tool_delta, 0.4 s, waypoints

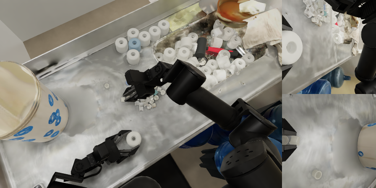R -52 726 239, -68 70 -22, -31 0 95, 17. L -30 724 64, 81 34 47, 50 0 -86, 56. Camera 880, 0 94 33, 100 0 0

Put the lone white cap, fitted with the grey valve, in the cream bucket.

R507500493500500500493 L500500500500500500485
